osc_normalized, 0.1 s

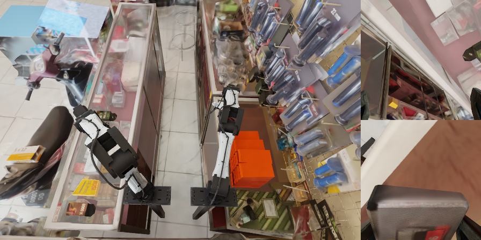R 483 -289 54, -15 -17 -97, 70 -72 2, 70. L 267 351 252, 30 -7 -95, 56 82 12, 94. Camera -154 13 1119, 51 0 -86, 2 -100 2

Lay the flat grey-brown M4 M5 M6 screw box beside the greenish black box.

[0.007, 0.141, 0.014, -0.017, -0.037, -0.106, 0.06, 0.125, -0.108, 0.000, 0.040, -0.021, -0.112, -0.93]
